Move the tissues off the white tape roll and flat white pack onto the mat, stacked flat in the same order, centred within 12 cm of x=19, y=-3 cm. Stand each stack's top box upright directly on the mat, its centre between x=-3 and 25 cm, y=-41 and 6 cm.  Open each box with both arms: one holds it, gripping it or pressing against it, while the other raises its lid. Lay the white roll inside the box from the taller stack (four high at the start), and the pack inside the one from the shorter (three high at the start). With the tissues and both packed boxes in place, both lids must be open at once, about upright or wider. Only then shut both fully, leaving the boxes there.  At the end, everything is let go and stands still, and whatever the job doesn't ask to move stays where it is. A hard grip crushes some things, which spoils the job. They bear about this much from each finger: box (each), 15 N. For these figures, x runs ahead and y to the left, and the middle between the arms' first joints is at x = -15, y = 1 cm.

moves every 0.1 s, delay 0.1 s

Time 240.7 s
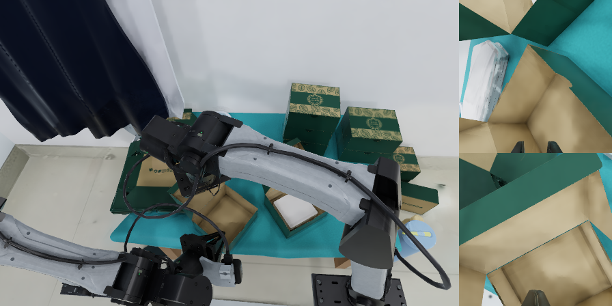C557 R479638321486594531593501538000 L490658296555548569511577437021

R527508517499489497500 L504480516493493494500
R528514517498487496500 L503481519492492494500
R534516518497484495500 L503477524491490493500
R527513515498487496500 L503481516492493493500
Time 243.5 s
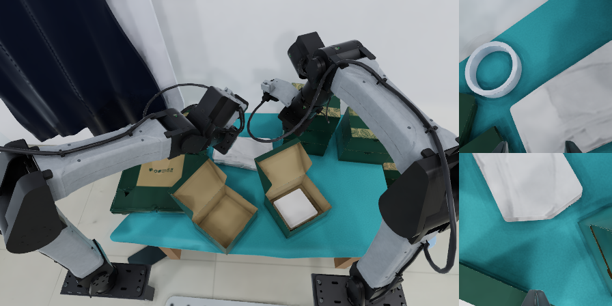C557 R529637355475595518560500580000 L491643364521572566581524447030

L499525533487490494500
L499526533488490494500
L499527532488490494500
L500530529487490495500
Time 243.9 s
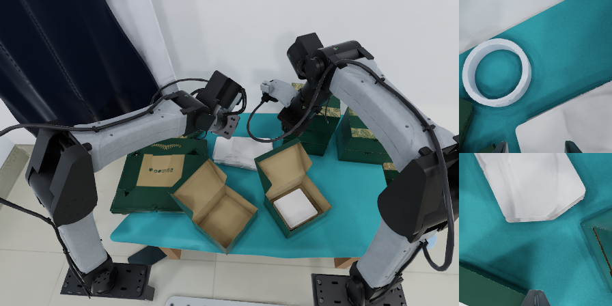C557 R528638355475595517560501580000 L490650376517579560588515455030

L501533528487489495500
L502532526488490494500
L502531521489490495500
L501527517490491495500
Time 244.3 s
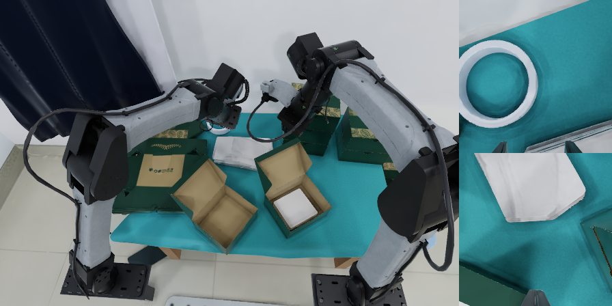C557 R529638355475595517560501580000 L490660387513584552593508465030

L502523513492493496500
L500517507494495497500
L499516505495497498500
L499516504496498498500
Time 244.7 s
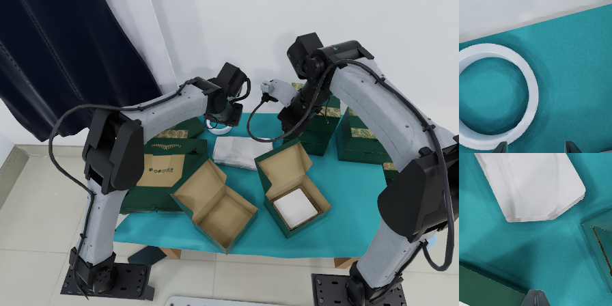C557 R529638355475595517560501580000 L491665391512587549596503471030

L499517504497499499500
L498515503497500499500
L498514503497500500500
L498513503
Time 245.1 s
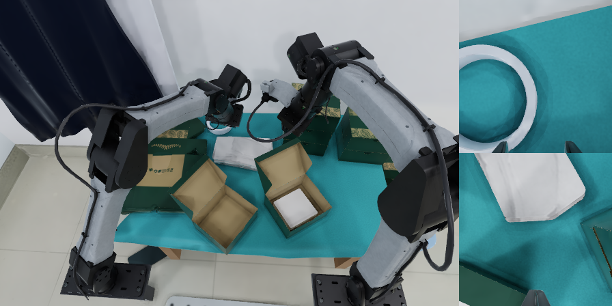C557 R529638355475595517560501580000 L492668392512587548596502472030

L499514504
L498515505
L498513504
L497510503
